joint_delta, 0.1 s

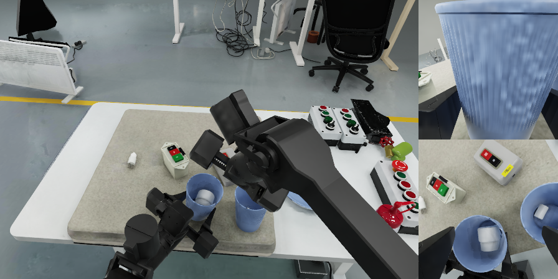R joints 40 109 124 -72 10 61, 368 22 173, 52 21 -83, -29 -87 -40, 86. L joints -18 88 24 59 12 13, 377 87 58, 86 -51 -7, -51 -83 -22, 64. Camera -1 38 605, 74 6 -67, 9 -100 2

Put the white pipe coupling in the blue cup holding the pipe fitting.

R405411406536448259500 L442499490486394370489
